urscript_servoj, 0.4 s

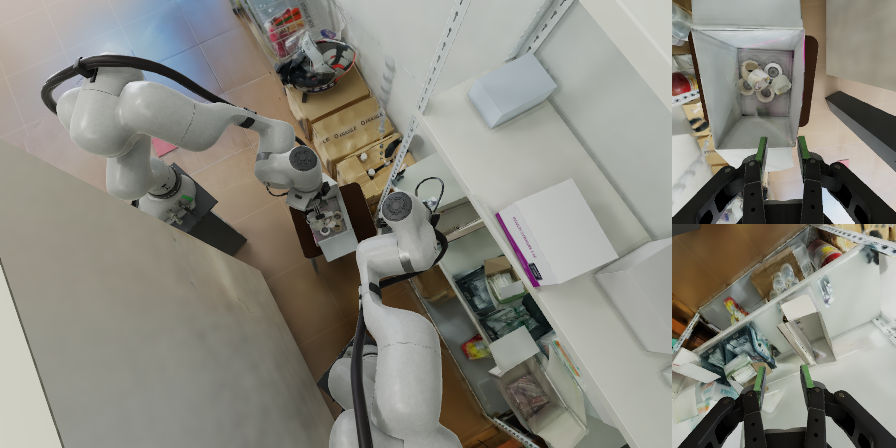R joints 31 -22 -1 -145 -30 125 -79, 419 -325 1061, 29 -29 -91, 78 62 5, 46. L joints -46 8 -11 -131 0 138 62, 285 33 923, -3 -1 -100, -90 44 2, 40. Camera 73 -277 2141, 17 15 -97, 66 -75 -1
servoj([0.5421, -0.3889, -0.0174, -2.5322, -0.5170, 2.1895, -1.3763]) # right
rq_move(125) # right
servoj([-0.8014, 0.1326, -0.1888, -2.2788, -0.0033, 2.4033, 1.0797]) # left
rq_move(143) # left

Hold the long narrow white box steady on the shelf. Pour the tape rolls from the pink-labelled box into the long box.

servoj([0.5035, -0.1898, -0.0243, -2.5197, -0.7729, 2.4409, -1.3954]) # right
rq_move(136) # right
servoj([-0.8094, 0.1660, -0.1934, -2.2242, 0.0221, 2.3564, 1.0933]) # left
rq_move(145) # left
